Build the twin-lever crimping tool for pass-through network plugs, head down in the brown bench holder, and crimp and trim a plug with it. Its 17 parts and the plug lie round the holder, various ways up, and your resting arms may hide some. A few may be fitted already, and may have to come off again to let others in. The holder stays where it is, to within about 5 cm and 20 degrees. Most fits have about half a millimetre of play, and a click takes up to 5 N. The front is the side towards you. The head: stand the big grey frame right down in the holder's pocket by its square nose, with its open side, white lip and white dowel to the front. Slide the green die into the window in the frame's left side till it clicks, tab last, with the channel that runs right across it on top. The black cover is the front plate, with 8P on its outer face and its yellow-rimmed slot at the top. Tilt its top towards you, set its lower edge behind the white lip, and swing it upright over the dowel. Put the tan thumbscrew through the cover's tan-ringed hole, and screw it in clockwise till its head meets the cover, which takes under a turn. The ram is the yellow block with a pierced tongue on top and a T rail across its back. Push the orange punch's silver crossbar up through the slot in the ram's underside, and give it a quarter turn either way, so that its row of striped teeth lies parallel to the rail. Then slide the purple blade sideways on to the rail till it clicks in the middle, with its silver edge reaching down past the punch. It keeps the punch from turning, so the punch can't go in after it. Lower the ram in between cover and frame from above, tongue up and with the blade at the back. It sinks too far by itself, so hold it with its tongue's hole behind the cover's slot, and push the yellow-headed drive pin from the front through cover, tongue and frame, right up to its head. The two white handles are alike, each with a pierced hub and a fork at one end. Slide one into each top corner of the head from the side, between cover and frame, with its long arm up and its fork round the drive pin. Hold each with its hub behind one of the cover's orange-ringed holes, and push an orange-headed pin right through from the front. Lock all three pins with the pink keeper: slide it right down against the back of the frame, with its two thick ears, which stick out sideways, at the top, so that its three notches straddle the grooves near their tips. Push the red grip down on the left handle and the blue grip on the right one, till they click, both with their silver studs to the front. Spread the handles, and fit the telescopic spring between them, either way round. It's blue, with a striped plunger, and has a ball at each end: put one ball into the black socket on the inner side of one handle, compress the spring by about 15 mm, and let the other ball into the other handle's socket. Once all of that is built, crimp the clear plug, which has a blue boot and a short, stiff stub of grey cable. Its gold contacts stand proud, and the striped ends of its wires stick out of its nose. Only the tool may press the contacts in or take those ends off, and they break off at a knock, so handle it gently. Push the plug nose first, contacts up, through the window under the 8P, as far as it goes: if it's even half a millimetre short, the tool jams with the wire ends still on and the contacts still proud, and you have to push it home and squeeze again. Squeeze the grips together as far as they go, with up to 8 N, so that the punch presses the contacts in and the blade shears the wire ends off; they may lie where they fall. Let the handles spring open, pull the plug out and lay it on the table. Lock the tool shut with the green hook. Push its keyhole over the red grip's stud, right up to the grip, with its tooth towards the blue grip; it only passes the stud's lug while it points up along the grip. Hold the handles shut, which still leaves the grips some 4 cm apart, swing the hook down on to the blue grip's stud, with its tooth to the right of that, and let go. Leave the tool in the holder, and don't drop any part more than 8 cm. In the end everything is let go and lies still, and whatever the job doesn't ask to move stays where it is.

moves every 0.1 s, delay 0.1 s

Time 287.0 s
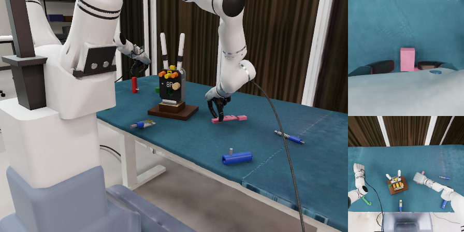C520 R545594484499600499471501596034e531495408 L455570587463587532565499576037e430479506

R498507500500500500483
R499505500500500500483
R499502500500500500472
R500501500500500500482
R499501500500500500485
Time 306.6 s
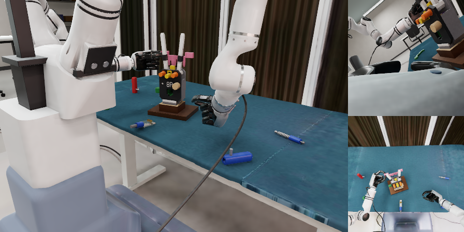C520 R520566451430483569552555565017e541481385 L493540526588473460541500591011e389508509

R509505483503489486500
R510506483503489485500
R508506483503489485500
R508506484503489485512
R508506484502489485512
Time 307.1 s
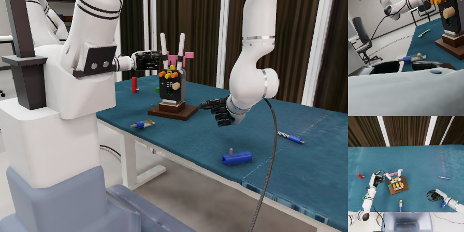C520 R525568443416502553550536578020e541482381 L493540526588473460541500591011e389508509

R508506484502490486507
R509506484502490486500
R509506485502490485500
R508506485502489485500
R509506485502489485511
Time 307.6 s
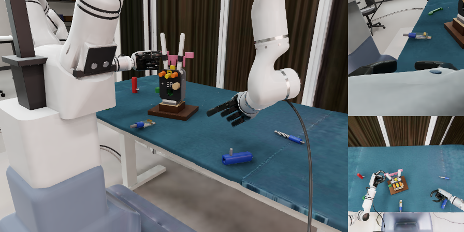C520 R530571436411525537542519589026e541483379 L493540526588473460541500591011e389508509

R510507485502489485511
R509507486502490486509
R509507486501490485506
R509507486501490485505
R511506486501490486500e499502491
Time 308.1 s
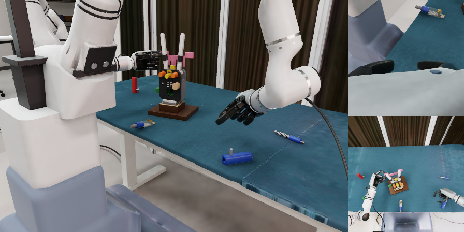C520 R536574429416549522528505596034e541484377 L493540526588473460541500591011e389508509

R511507486501489485500
R512507486501489485500
R512506487501490485505
R511508487501490485505
R510508487501490486505
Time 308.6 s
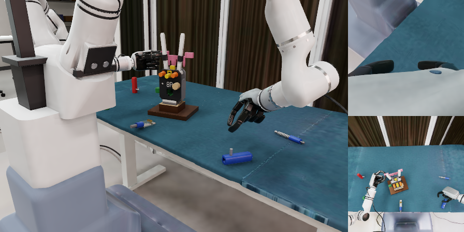C520 R544577423430571508509497600035e541485374 L493540526588473460541500591011e389508509

R511508487501489485505
R510508487500489486500
R511508487500490486500
R510509488500491486500
R507508489499492489500
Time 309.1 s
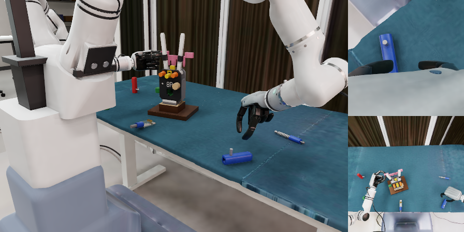C520 R551581418453588498489496599037e541486372 L493540526588473460541500591011e389508509

R506506491499493492500
R502504495500496496500
R501504495500497497500
R502505495500496495500
R503505495500496494500
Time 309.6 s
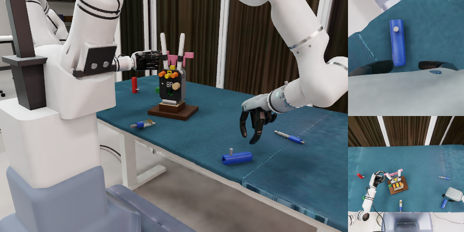C520 R555582415465594494479498598037e540487371 L493540526588473461541500591011e389508509

R502505494499496495500
R503505494499497495500
R502504495499497496500
R500503496
R499502498
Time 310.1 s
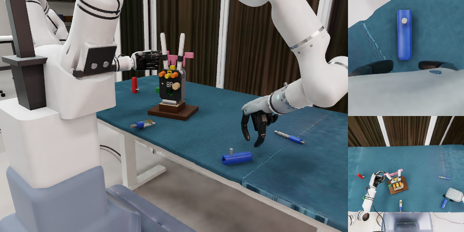C520 R557584413474596492474501596037e540488371 L493540526588473461541500591011e389508509

R498501498
R497502498
R498502498
R499501499
hold
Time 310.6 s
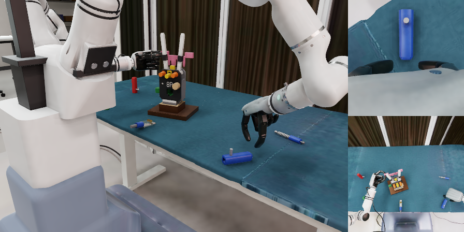C520 R557584413474596492473501596037e540488371 L493540526588473461541500591011e389508508

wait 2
L499505497500498500493
L498509495
L499508496
L498506496
L497505494
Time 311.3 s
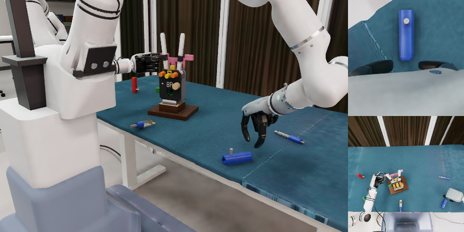C520 R557584413474596492473501596037e540488371 L493542525589473462539500592011e389510507

L497505494
L499506497
L499508498
L500509498
L500508498
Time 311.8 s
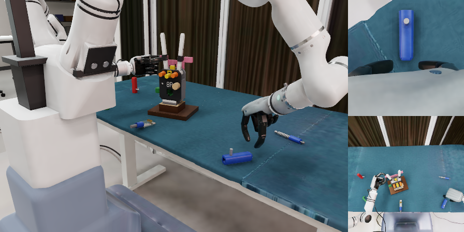C520 R557584413474596492473501596037e540488371 L492544524589473463539500592011e389512506

L500505497
L500503497
L500502497
L500502498
L500502498
L500502497
L500501498
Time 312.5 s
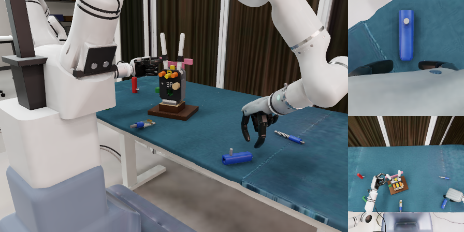C520 R557584413474596492473501596037e540488371 L492546524589473462539500592011e390513505

hold
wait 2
L500503500
L501506500
L501506501
L501506500
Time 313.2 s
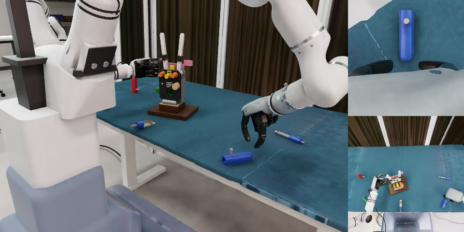C520 R557584413474596492473501596037e540488371 L492547524589473462539500592011e390514505

L500507500
L501506500
L501503500
L501502499
L501502499
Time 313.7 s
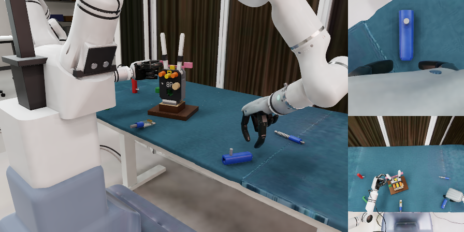C520 R557584413474596492473501596037e540488371 L492549524589473462539500592011e391515503

L501502499
L501502499
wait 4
L500501499500500500519
L500501499500500500519
L500501499500500500514
L499495504500498499505
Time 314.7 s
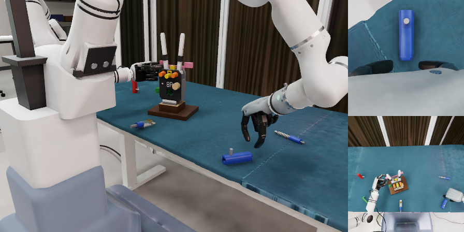C520 R557584413474596492473501596037e540488371 L493551523589474462540501592018e391516503

L499495504
L499496503
L498498503
L488502507
L478506511
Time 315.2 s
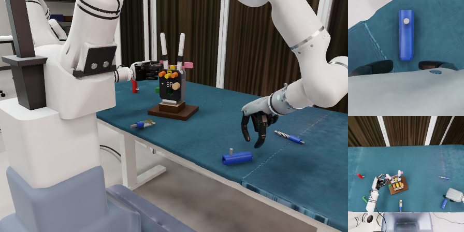C520 R557584412474596492473501596037e540488371 L492550524589473463539501592019e391515503

L479508511503500503500
L486507509504499505500
L491504509505499508505
L492505509505499510505
L491504511506499511506
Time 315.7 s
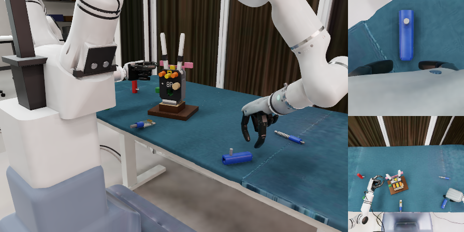C520 R557584412474596492473501596037e540488371 L484552529591482463538498593020e386512505

L491505511506498512505
L490505513507498514505
L490505515508499515500
L490504516509499516506
L491504514510499517506
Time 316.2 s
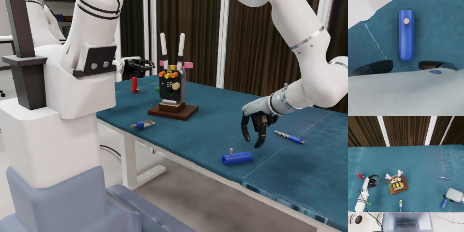C520 R557584412474596492473501596037e540488371 L479555536593511465536494593023e382502510

L492503514509500516505
L493503514509500516500
L494503514510500516506
L494502513509500516506
L494503513509500516505
